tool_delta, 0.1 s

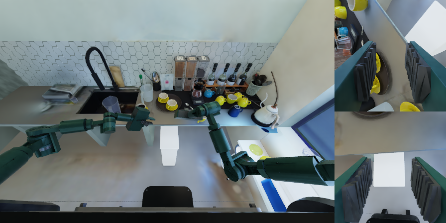R 107 626 493, -13 83 54, 99 17 -1, 36. L -109 640 472, 63 68 38, -50 73 -46, 27. Base. Camera 856, 0 75 66, 100 0 0

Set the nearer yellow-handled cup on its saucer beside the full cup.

R502500499500500499499 L517478508495505515495 B500500500
